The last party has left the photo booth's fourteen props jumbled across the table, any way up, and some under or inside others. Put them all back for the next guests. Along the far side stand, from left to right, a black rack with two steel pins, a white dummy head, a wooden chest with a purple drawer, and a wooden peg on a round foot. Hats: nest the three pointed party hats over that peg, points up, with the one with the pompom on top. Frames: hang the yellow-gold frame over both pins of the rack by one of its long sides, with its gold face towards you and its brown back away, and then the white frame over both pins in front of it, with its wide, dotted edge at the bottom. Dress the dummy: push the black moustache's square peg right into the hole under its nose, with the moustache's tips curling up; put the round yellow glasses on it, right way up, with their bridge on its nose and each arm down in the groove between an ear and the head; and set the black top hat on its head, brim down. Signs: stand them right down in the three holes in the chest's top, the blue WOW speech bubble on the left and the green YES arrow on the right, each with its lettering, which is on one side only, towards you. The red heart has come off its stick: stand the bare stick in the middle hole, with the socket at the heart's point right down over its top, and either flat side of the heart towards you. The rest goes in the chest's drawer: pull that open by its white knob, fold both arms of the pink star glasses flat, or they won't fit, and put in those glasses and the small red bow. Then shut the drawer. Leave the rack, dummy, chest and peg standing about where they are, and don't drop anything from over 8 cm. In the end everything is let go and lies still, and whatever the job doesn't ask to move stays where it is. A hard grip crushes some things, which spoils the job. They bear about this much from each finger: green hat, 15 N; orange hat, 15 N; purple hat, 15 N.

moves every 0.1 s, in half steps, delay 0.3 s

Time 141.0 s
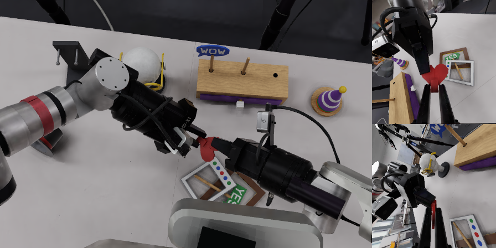C576 R511700289420537548547587513005e595634224 L504704292579554471445542428017e420633269

hold
hold
hold
R508506497 L498500500
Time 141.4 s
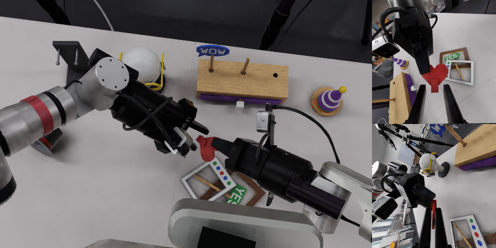C576 R511700289420537548547587513005e595634224 L504704292579554471445542428032e420633269

R515512494 L496498500
R534512498490508499496 L490494503
R547508502482516498496 L487492506
R533480524469528498496 L483488506
R515452542458538499496 L481486506
R501440558458540499496 L473484507
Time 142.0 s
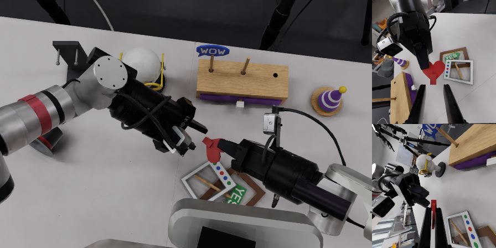C576 R517702289423541549548587504005e597632224 L502703293579554471444542428032e419632269

R498446563455542498496 L469480508
R492460578451544498496 L463476513500498498500
R489474590449544496496 L460474515503496496500
R490486594447546497496 L453474514511490493500
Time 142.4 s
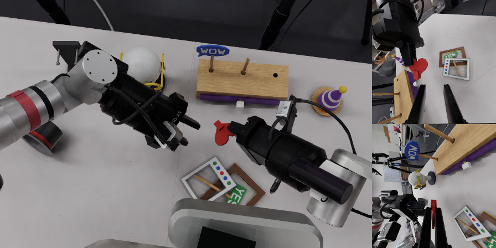C576 R520693300441560553544580459005e599626231 L497699294579554471444542428032e414630269

R494494597447548497496 L451474514515486488500
R515484587445550497496 L447476513516488484500
R532466575443552497496 L447476515520488481500
R551456556447550497496 L451478512516488484500
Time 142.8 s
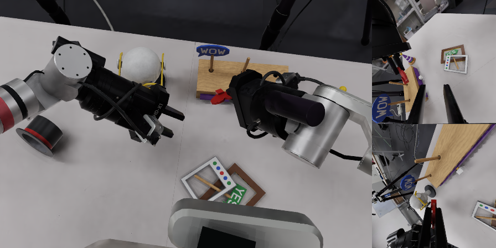C576 R519692318461582541523552418005e591621250 L488693298584551480452551429032e405627265

R560448543449548498497 L457480509512488486500
R551468536462536499497 L465482508509488489500
R531486536476522501497 L470488506505488491500
R513506525488510500496 L480492504503492496500
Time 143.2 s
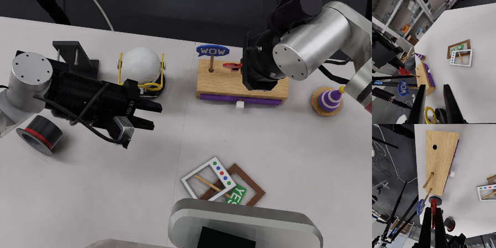C576 R531684330475595516488513402005e579614265 L478688301591542493465565433032e397627257

R501512520 L486494502502496498500
R495510509 L494496501
R496502502
R496498500
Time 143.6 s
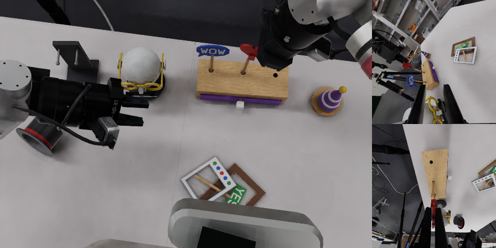C576 R535684336476597508479503402005e570610271 L474686302592538500472569433032e394627252

R496498500
R496498500
R496498500
hold
R494502497502500502496
R491506495504502500496
R501512496
R504512498
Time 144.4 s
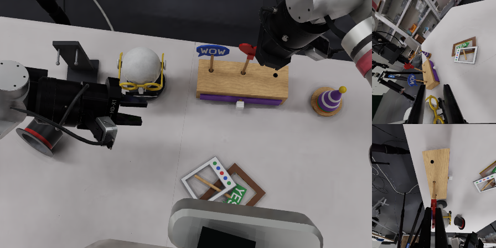C576 R533684336475597509479503402005e569610271 L474686302593538500472569433032e393627252

R506512499
R504514498
R504516498
R504516498
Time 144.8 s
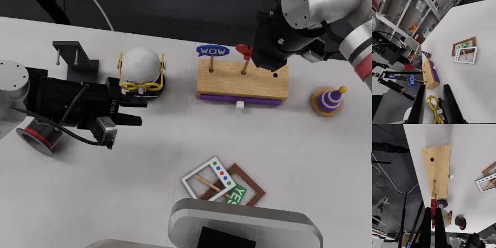C576 R533686336476597510478505403005e569611270 L474686302593538500472569433032e393627252

R504522498
R504528498
R507532491
R510536487
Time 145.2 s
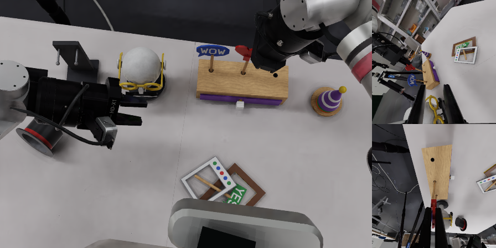C576 R532687337475596512478506403005e568612270 L474686302593538500472569433032e393627252

R500500500500500500496
R500500500
R501498506
R505510495
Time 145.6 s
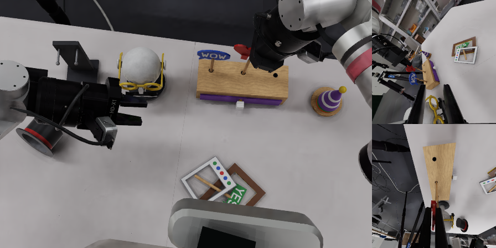C576 R532690336475596510478505403005e566613271 L474686302593538500472569433032e393627252

R502504498
R504502498
R503498496498500496496
R505494495495500495496
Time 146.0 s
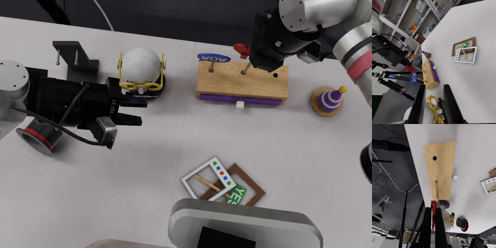C576 R532689338474596512478506403005e567613271 L474686302593538500472569433032e393627252

R507480493495500493496
R509472491495500491496
R509476495497500492496
R507484495497500494496
R506494497
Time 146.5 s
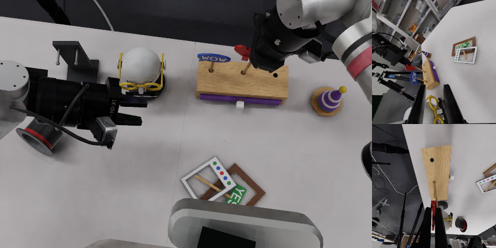C576 R533686336479597508478503402005e567611271 L474686302593538500472569433032e393627252

R504498501
hold
hold
hold
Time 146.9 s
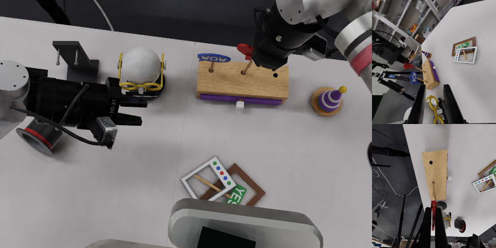C576 R534684335481598507478503402005e568610272 L474686302593538500472569433032e393627252

R504500500500496502496
R506502499502492504496
R512504497505488505496
R515506494505482509496
R514506496503486508496
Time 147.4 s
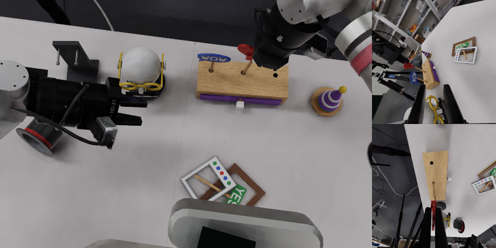C576 R535684335480598508483504402005e569610271 L474686302593538500472569433032e393627252

R510504499503492506496
hold
hold
hold
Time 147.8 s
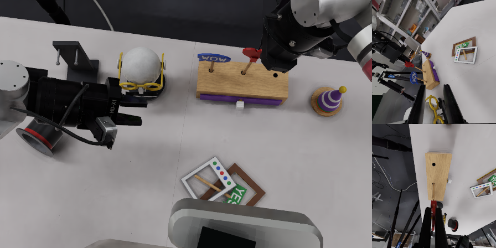C576 R537685335475597508491506401005e571611270 L474686302593538500472569433032e393627252

hold
hold
hold
hold
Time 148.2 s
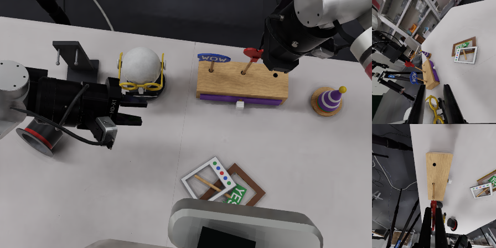C576 R537685335475596508491506401005e572611270 L474686302593538500472569433032e393627252

hold
R500506500
R498510500500500502496
R498512498
R498510500
R498510500
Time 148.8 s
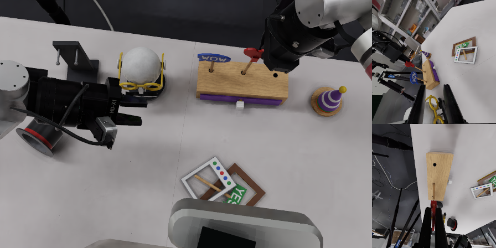C576 R537686335474596508492506401005e572611269 L474686302593538500472569433032e393627252

R496508500
R496510500
R498514500
R498520500
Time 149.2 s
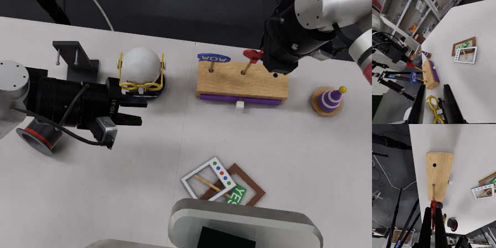C576 R537688335474596508491506401005e571612269 L474686302593538500472569433032e393627252

R498524500
R496520499
R498516498
R498510500
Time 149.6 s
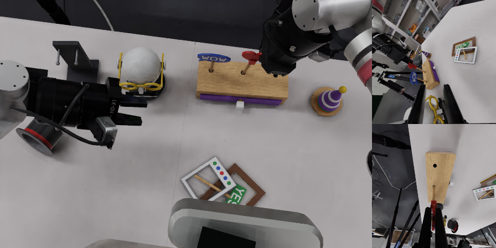C576 R537692335474596508492506401005e569613270 L474686302593538500472569433032e393627252

R500504500
R500504498
R500504498
R500504498
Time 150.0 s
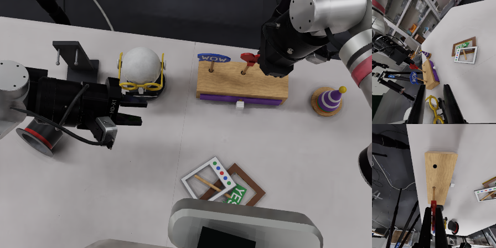C576 R537693335473596509491506401005e567614270 L474686302593538500472569433032e393627252

R500504496
R500504496
R500504498
hold
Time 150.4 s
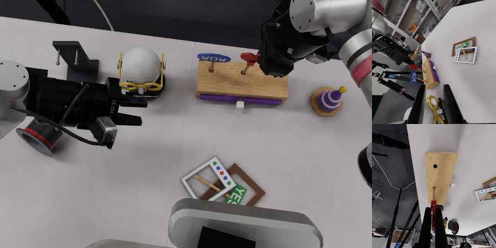C576 R536693335473596509491507401005e567614270 L474686302593538500472569433032e393627252

hold
R501502496
R501502496
R502504498
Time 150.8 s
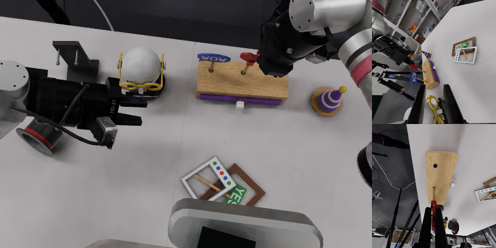C576 R536693336473596509491507401005e566614270 L474686302593538500472569433032e393627252

R504502498
R502502498
hold
hold
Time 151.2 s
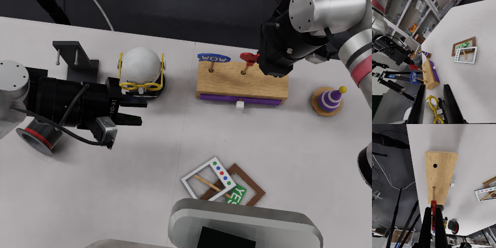C576 R536693336473596509491507401005e567614270 L474686302593538500472569433032e393627252

hold
hold
R500502498500500500520
R500502498500500500520
R500502498500500500514
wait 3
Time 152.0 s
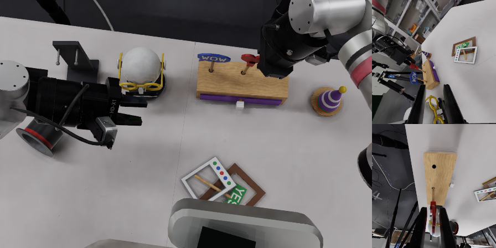C576 R536694335473596508491506401023e567614270 L474686302593538500472569433032e393627252

hold
R500498500 L489498491510510499500
L478498485518518500500
R502496500 L458498473534534502500
R502494500 L444494459548550500500
R502492500 L436494460553558501500
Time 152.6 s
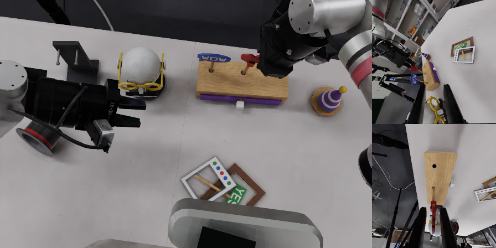C576 R536693335473596509491506401024e567614270 L471685299592538493465576445032e392626252

R502490498 L435496464553562503500
R504488500 L436498474551566506500
R504488500 L437500478549568508500
R502484500 L439502483546570510500
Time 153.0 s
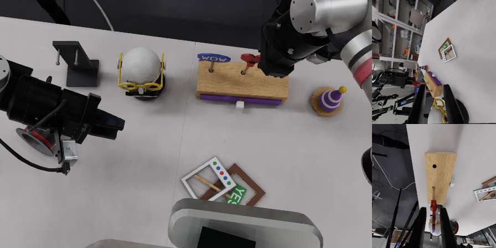C576 R537692335473596509491506401024e568614270 L459685291585544472452587491032e391623254

R502482500 L442502487544572515500
R504480500 L445504495542572515496
R504480500 L443506497540574517500e498476518
R502480500 L446508503539574519500
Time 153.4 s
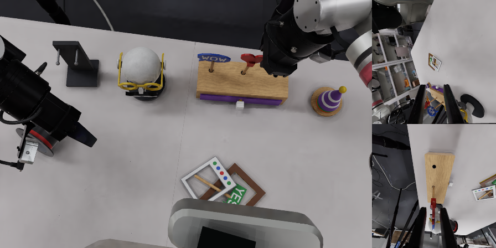C576 R538690335474596508491506401024e571613269 L445685286560564452456577546032e391617260

R502480498 L449508510537574522500
R502482500 L449512514535576526500
R502484500 L452512518534576528500
R500486500 L455514524530574529500
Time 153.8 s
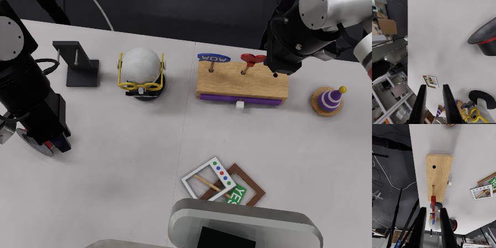C576 R539686334474596508491506401024e573612269 L433687287521585451484552584029e391611264

R500486500 L455516528530572530500
R498488500 L457526526528568531500
R498490500 L457532524526566529500
R498490500 L469538510514538516500
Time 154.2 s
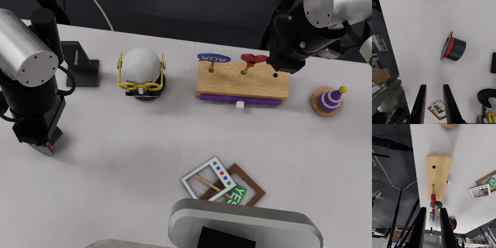C576 R540684334474596508491506401024e575611268 L422691292478594474525531592029e391609266

R498492502 L480542499504512503500
R498494502 L488526498
R498494502 L498508498
R496496500
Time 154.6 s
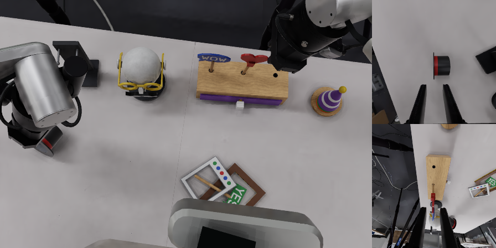C576 R540683334474596508491506401024e576610268 L415698295461592494547525584029e392610266

R496496502
R498496502
R498496500
hold
hold
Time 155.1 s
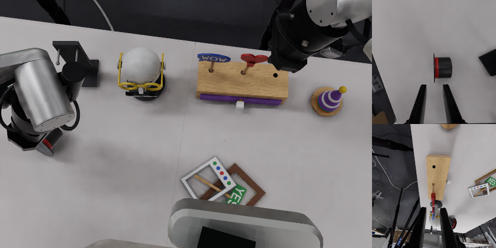C576 R540682334474596508491506401024e576610268 L414699295461592494548525584029e391611266

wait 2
L496510499
L492520497
L483536494
L477548493
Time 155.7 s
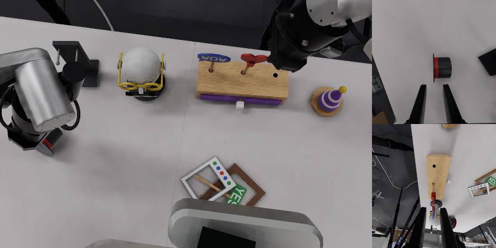C576 R540682334473596509491506401024e576610268 L414700295461592495548525584029e392611265

L479542491
L485532494
L492520497
L494510497
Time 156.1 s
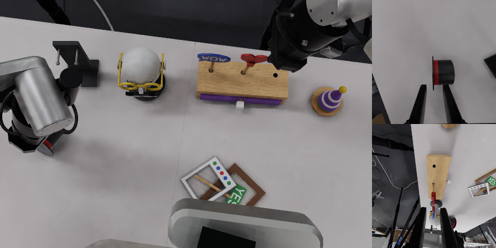C576 R540682334473596509491506401024e576610268 L411708294461592495548525584029e392614264

L498504496500500500471
L500502496500500500471
L500502498500498500486
hold
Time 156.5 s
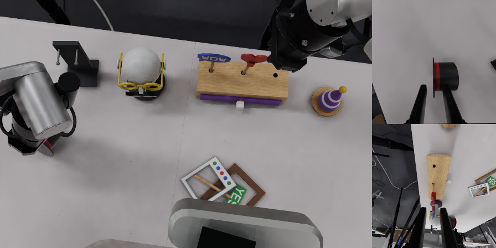C576 R540682334473596509491506401024e576610268 L409711294461592495548525584015e393615264

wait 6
L500490498
L500480498
L502454504502500500498
L505434507506502501498
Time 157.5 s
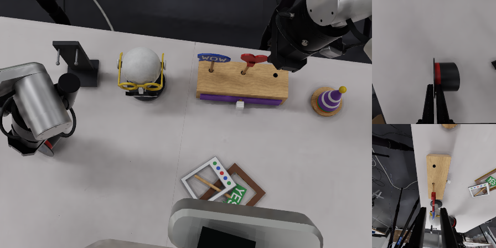C576 R540682334473596509491506401024e576610268 L410711294461592495547525585003e392614264

L528428527534504498498
L547430538558506495498
L557440539564508494498
L559450539567508492498
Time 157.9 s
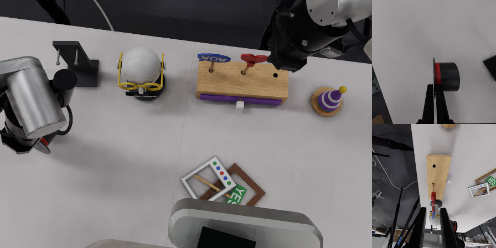C576 R540682334473596509491506401024e576610268 L412699296461592506547515587003e389610263

L567458536565508486498
L570460531561508484498
L572462531560508478498
L576464531559508472498e513558462
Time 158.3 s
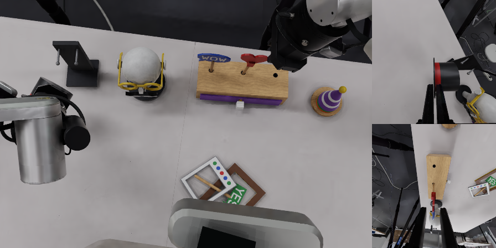C576 R540682334473596509491506401024e576610268 L425687306469580552551468580003e386611258

L580474526557508469498e523568459
L580484526556504465498
L583506522554502461498
L587520517553502459498
